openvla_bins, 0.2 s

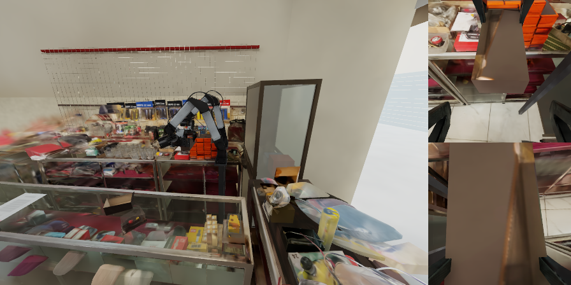R -216 -11 1305, -6 97 -24, -98 -1 18, 66. L -240 14 1133, 9 23 97, 100 0 -10, 98. Camera 671, -1 -95 -31

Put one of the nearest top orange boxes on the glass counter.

127 128 128 128 128 129 144 128 128 128 128 128 128 255
